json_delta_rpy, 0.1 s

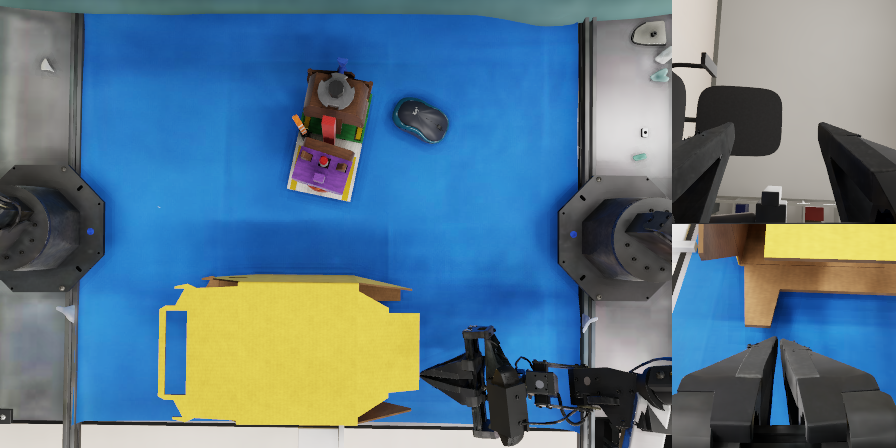R -218 -160 60, -11 84 -53, 99 10 -5, 0. L -209 267 440, -76 -65 -5, -3 -5 100, 46. Camera 3 -3 722, 2 0 -100, 2 -100 0

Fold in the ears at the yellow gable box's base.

{"right": {"position": {"x": -2.8, "y": 3.1, "z": -9.1}, "rotation": {"roll": 2.4, "pitch": 0.0, "yaw": -2.0}, "grip": 0.01}, "left": {"position": {"x": -1.6, "y": 0.5, "z": 7.4}, "rotation": {"roll": -1.6, "pitch": 0.6, "yaw": -0.4}, "grip": 0.69}}
